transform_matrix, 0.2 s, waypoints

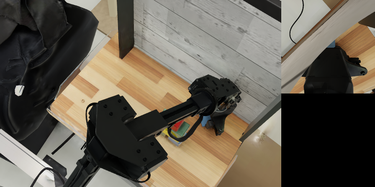R 363 -120 17, 0 0 -100, -68 -73 0, 28. Camera 86 -132 764, 29 21 -93, 58 -82 0
matrix: 0.732 -0.681 0.002 0.363 -0.681 -0.732 0.002 -0.120 0.000 -0.003 -1.000 0.017; gripper: 0.028

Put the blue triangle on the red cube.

matrix: 0.733 -0.680 0.006 0.365 -0.680 -0.733 -0.001 -0.120 0.005 -0.004 -1.000 0.024; gripper: 0.000
